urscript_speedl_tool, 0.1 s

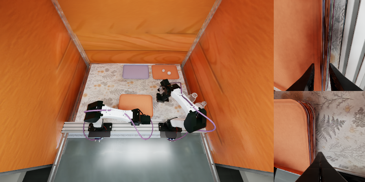R 199 823 376, -28 96 4, 96 28 1, 0. L 1 858 241, 0 93 37, -2 37 -93, 22. Camera 944, 1 86 50, 100 -2 0

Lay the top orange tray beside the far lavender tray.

speedl(in_tool([0.000, 0.000, 0.000, 0.00, 0.00, 0.00]), a=5) # right
rq_move(255) # right
speedl(in_tool([0.000, 0.000, 0.000, 0.00, 0.00, 0.00]), a=5) # left
rq_move(255) # left
